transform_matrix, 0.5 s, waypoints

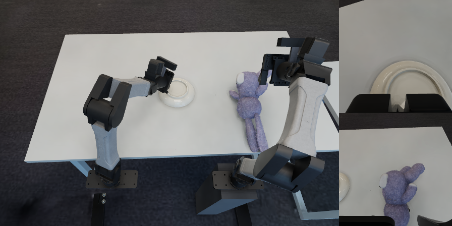R 301 -341 269, 75 -1 -66, -1 -100 0, 74. L 436 33 46, 64 -48 -61, -58 -81 3, 0. Camera -184 33 846, 51 -1 -86, 1 -100 1
right matrix: 0.665 -0.013 0.747 0.301 -0.009 -1.000 -0.010 -0.341 0.747 0.000 -0.665 0.269; gripper: 0.074
left matrix: 0.507 -0.581 0.636 0.436 -0.335 -0.813 -0.476 0.033 0.794 0.028 -0.607 0.046; gripper: 0.000

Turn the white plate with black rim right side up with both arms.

right matrix: 0.665 -0.013 0.746 0.301 -0.009 -1.000 -0.009 -0.341 0.747 -0.001 -0.665 0.269
left matrix: 0.521 -0.584 0.623 0.435 -0.364 -0.812 -0.456 0.072 0.772 0.010 -0.635 0.046
